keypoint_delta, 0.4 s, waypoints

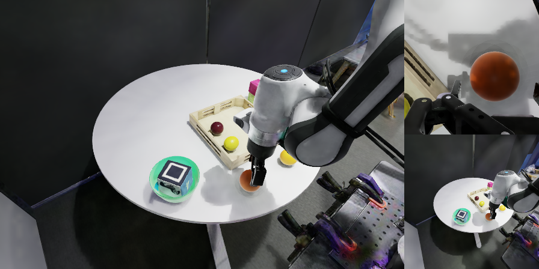R 165 547 386, 1 100 0, -11 0 -99, 88. Camera 622, 1 70 71, 100 -1 0

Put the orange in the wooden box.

R501546499499501493499499502
